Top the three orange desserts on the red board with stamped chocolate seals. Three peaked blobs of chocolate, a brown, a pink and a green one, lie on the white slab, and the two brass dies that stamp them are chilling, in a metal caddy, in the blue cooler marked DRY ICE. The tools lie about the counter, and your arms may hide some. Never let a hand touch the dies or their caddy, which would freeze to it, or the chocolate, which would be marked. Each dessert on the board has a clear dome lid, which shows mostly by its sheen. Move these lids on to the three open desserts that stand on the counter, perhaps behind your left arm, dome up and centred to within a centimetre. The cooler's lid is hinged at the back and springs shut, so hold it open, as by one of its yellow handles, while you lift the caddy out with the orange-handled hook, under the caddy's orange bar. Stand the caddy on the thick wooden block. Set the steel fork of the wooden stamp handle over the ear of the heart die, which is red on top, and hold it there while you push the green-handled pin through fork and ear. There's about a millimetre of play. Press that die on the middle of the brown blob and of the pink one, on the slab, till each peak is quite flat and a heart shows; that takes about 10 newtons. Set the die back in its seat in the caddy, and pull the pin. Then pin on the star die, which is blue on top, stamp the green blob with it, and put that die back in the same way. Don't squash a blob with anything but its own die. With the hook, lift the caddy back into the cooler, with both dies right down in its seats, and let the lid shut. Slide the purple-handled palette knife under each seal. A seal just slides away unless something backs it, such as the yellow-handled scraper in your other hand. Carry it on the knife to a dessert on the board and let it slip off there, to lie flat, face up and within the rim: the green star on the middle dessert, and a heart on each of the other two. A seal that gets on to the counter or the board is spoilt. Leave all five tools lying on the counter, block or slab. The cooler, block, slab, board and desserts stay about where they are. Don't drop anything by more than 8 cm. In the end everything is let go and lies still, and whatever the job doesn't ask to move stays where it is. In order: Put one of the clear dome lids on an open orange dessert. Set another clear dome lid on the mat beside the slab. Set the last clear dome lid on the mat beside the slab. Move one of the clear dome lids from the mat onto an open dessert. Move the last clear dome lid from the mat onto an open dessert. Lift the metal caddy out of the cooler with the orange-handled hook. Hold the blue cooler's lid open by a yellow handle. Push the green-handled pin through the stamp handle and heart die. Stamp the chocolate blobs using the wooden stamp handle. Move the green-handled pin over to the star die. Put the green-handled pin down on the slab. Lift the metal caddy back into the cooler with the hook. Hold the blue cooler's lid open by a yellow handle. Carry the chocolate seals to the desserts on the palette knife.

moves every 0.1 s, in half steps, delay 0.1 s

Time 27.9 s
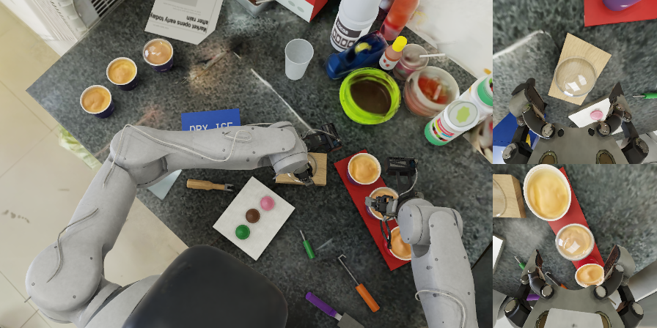C575 R590769297501593537600500497120e592702196 L538781325530595512537500407120e441715310

R498524501 L498518501e504496500
R498526496 L498520501e504496500
R498522496 L497514504
R497518499 L499510503
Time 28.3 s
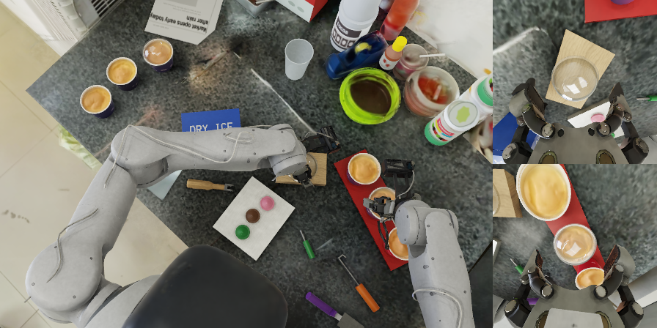C575 R590773297501593537600500497120e591703196 L538785325529595512537500407120e441715310

R497516499 L500510500
R497514499 L498512501
R500514500 L498512501
R497514499 L498512501
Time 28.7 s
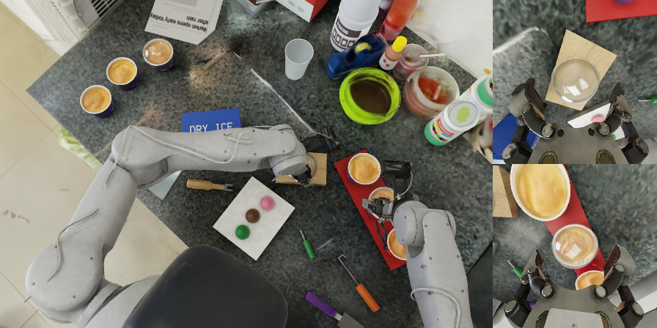C575 R590775298501593537600500497120e591704197 L538786325530595512537500407120e441715310

R497510499 L497510499
R497506499500498500494 L497506499499502503494
R498504501500498500494 L500504500499502503494
R499502498500498500488 L501502502500500500488
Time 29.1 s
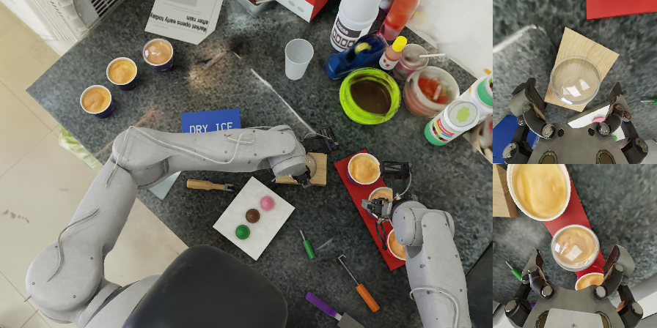C575 R590777298501593537600500498117e591705197 L537787325529595511537500407117e442716309

R499502498500500500488 L500502500500500500488
R499502498500500500488 L498502501500500500488
R499502498500500500488 L498502501500498500488
R499502498500500500488 L498502501500498500488
